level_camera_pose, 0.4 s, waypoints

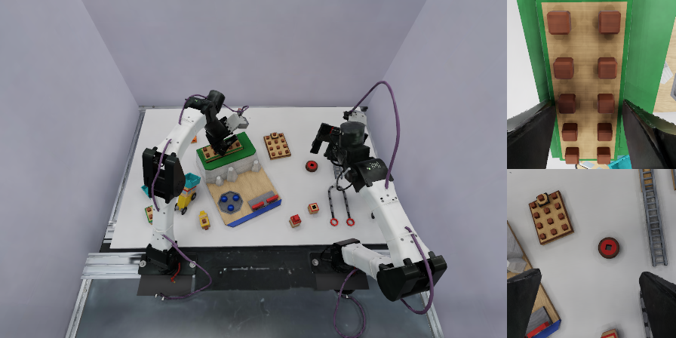R 260 679 497, 1 50 86, 97 19 -13, 90. L -121 820 592, 34 93 14, 43 -2 -90, 63. Camera 950, 1 86 51, 100 -1 0
R565670374501550586597519487090 L470705398534593514543498410063

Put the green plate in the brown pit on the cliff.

L470703398534593517545500411050
